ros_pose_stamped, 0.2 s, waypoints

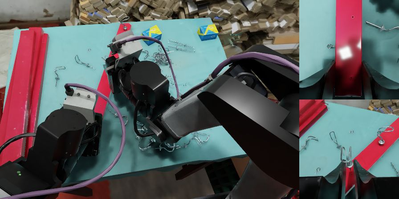R 394 13 79, 89 44 -13, 44 -90 -8, 12. L 243 79 23, 73 -28 -62, -35 -94 0, 39. Camera 51 -3 549, 43 -14 -89, -17 -98 7
right_pose: {position: {x: 0.3940, y: 0.0126, z: 0.0787}, orientation: {x: -0.738, y: -0.144, z: -0.636, w: 0.177}}
right_gripper: {position: 0.0117}
left_pose: {position: {x: 0.2426, y: 0.0787, z: 0.0231}, orientation: {x: 0.886, y: -0.162, z: 0.426, w: 0.078}}
left_gripper: {position: 0.0387}

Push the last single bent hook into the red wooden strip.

right_pose: {position: {x: 0.3903, y: 0.0087, z: 0.0714}, orientation: {x: -0.741, y: -0.146, z: -0.632, w: 0.173}}
right_gripper: {position: 0.0000}
left_pose: {position: {x: 0.2420, y: 0.0783, z: 0.0231}, orientation: {x: 0.888, y: -0.158, z: 0.424, w: 0.076}}
left_gripper: {position: 0.0336}
